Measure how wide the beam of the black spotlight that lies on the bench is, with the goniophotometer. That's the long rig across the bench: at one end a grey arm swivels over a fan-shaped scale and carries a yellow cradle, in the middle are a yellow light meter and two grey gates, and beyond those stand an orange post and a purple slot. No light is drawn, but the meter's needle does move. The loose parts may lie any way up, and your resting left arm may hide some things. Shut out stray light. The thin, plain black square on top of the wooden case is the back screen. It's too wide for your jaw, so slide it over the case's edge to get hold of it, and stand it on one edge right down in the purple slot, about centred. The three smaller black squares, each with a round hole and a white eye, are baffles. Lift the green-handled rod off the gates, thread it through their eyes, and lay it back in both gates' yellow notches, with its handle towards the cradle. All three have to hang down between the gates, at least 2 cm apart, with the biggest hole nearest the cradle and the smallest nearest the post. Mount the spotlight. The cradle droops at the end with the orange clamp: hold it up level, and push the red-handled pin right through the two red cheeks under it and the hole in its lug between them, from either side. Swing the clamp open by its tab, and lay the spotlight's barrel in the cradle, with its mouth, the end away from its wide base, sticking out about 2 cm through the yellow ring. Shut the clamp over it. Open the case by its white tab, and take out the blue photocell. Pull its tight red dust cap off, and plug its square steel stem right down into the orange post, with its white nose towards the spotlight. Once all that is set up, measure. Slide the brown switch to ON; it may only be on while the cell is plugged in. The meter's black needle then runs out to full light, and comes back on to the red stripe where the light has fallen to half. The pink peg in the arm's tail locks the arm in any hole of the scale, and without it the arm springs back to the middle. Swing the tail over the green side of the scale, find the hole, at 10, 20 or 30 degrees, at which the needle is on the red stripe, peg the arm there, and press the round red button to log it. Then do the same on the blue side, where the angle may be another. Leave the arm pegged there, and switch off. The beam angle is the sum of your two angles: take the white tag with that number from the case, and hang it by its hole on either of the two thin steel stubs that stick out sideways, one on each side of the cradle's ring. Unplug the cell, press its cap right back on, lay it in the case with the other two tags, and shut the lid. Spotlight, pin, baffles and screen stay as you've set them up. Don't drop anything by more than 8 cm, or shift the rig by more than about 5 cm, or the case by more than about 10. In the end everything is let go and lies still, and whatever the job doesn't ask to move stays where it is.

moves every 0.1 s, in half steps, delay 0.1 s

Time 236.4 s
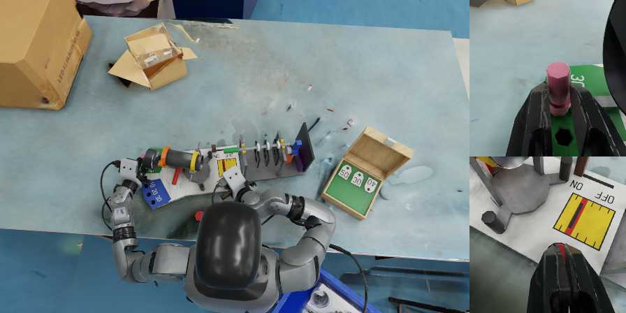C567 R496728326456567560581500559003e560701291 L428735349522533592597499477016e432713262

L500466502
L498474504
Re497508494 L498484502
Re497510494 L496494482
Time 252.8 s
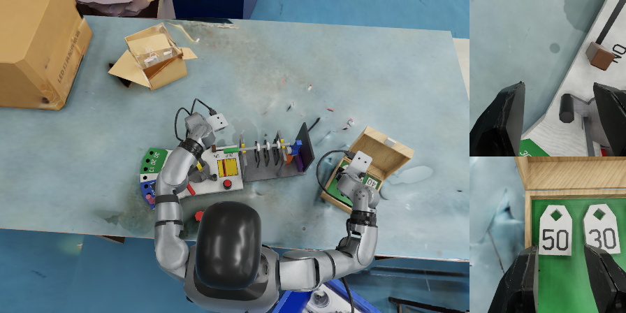C567 R594730334532582547583500444036e579694269 L477731362503598518551514415054e465678312

L494474517509498505500
L490474519511498505500
L490474519511498505500
L490472519511496505500
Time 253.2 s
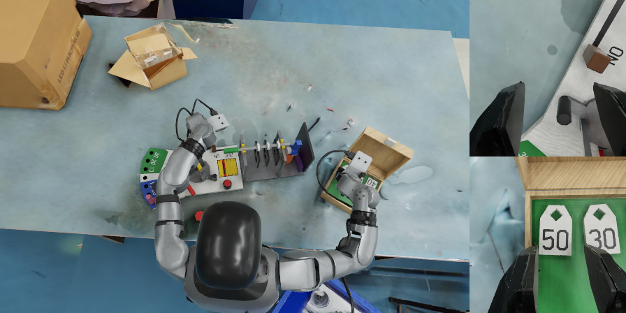C567 R594730334532582547583500444036e579694269 L477731362503598518551514415054e465678312

L492474517509496505500
L492474517509498505500
L492474517509498505500
L490474517509498505500
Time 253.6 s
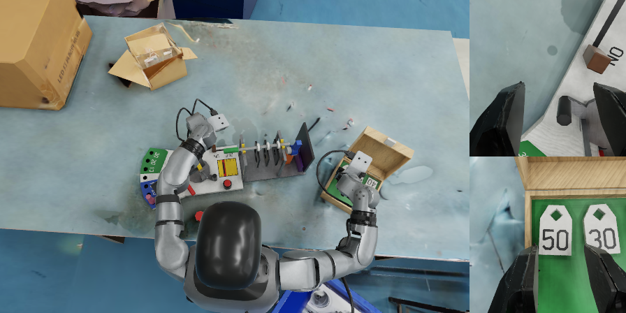C567 R594730334532582547583500444036e579694269 L478731362503598518551514415054e465678312

L488474517511496505500
L490474517511496505500
L490474517509496505500
L496474516508498503500
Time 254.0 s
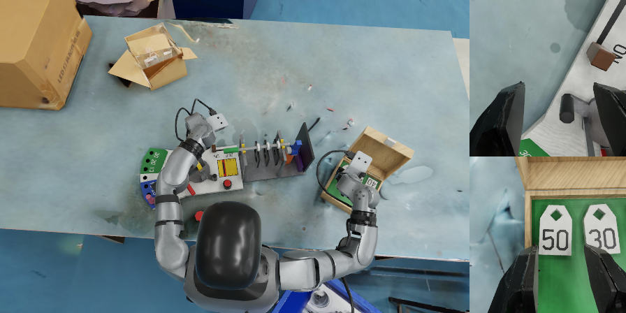C567 R594730334532582547583500444036e579694269 L477731362502598519551515415054e465678312

L494474517508498503500
L490474517509498505500
L492474517509498505500
L492474517509498505500
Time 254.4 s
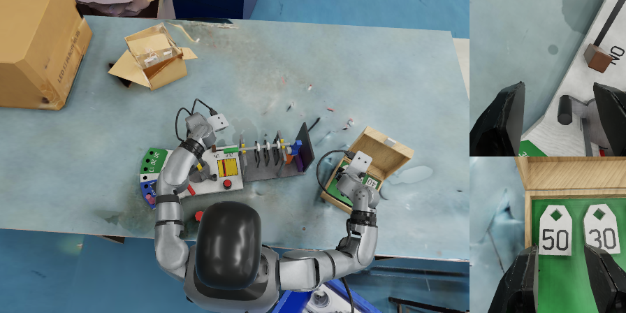C567 R594730334532582547583500444036e579694269 L477731362503598518551514415054e465678312

L492474517511496505500
L490472519511496505500
L492474517511498505500
L494474517508498503500
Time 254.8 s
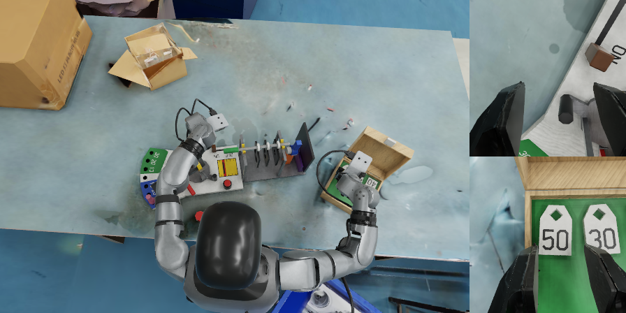C567 R594730334532582547583500444036e579694269 L477731362503598518551514415054e465678312

L494474517508498503500
L494474517508496503500
L494474517509498505500
L494474517509498505500
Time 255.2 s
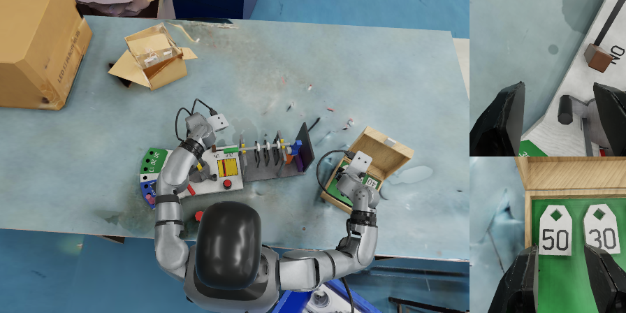C567 R594730334532582547583500444036e579694269 L477731362503598518551514415054e465678312

L492474517509498505500
L490474517511496505500
L490474517511496505500
L492474517509496505500
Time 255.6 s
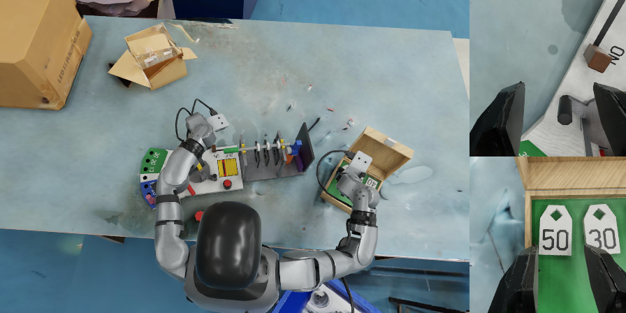C567 R594730334532582547583500444036e579694269 L477731362502598519551515415054e465678312

L494474517508498503500
L494474517508498503500
L490472517509498505500
L492474517509498505500
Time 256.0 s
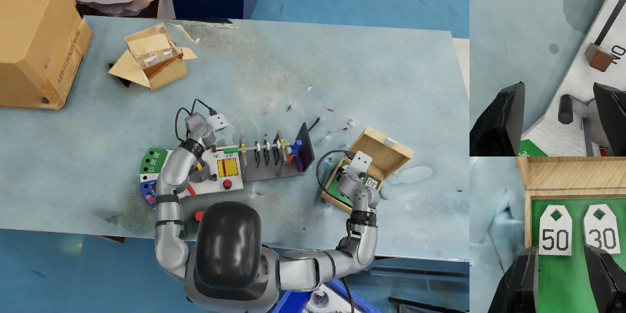C567 R594730334532582547583500444036e579694269 L477731362503598518551514415054e465678312

L494474517509498505500
L492474519511498505500
L490472519511496505500
L490472519511496505500
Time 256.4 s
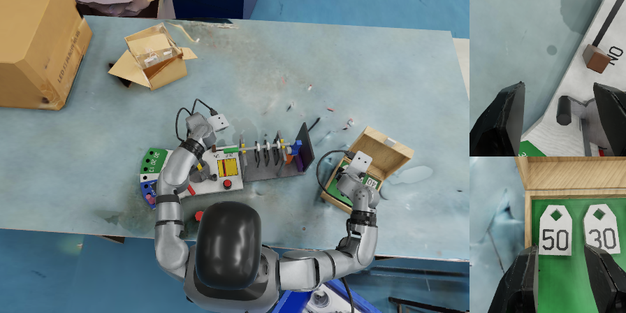C567 R594730334532582547583500444036e579694269 L477731362503598518551514415054e465679312

L490474517509496505500
L492474517509498505500
L494486523511498505500
L493500527511496507500
L501502528514496503500
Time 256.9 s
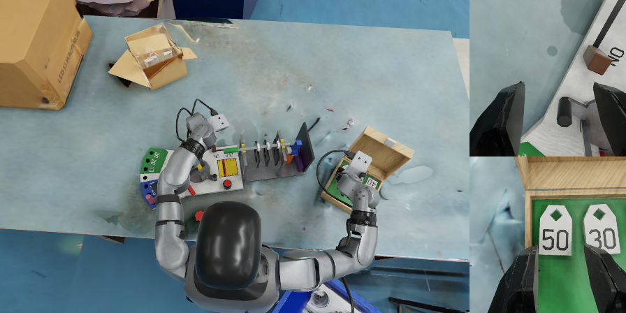C567 R594730334532582547583500444036e579694269 L478733362503598518550514415054e466679312

L503492530518492500500
L517482527518494494500
L530478523517496490500
L538478520517498486500
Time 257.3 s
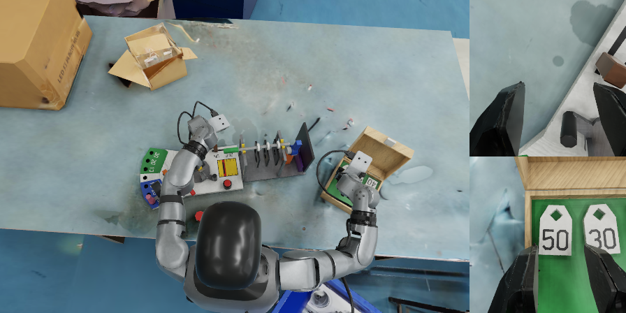C567 R594730334532582547583500444036e579694269 L479735365505597524554517418054e468682312

L542476518514498483500
L540476518512498481500
L542476518512498481500
L540476518510500481500
